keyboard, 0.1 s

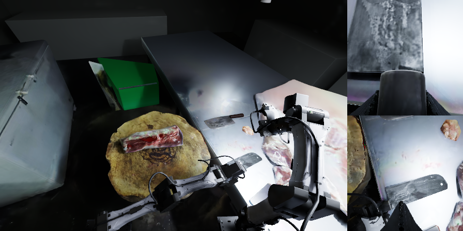R 410 527 395, -6 88 46, 99 1 12, 0. L 347 834 307, 54 76 36, 43 13 -89, 38. Camera 850, 1 74 68, 100 -2 0

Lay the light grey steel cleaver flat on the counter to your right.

L> a1 f3 z27
